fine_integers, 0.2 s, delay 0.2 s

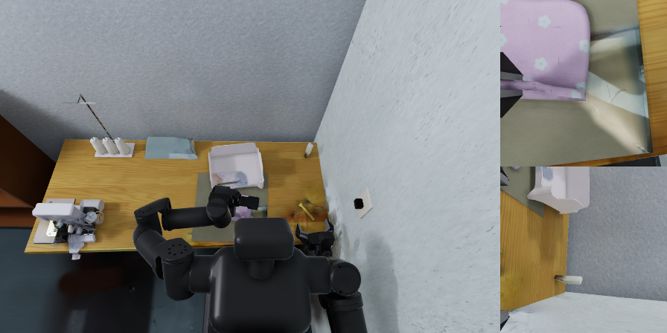R 257 -220 177, 96 15 -24, 15 -99 -1, 107. L 321 106 67, 0 -7 -100, -99 13 0, 9. Camera -131 35 1338, 48 0 -88, 1 -100 1
25710,-21970,17693,-23905,-1732,-18626,10660,32106,10638,6672,20365,-23286,726,934

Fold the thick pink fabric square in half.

25710,-21970,17693,-23905,-1732,-18626,10660,33749,10424,4526,20375,-23253,712,0
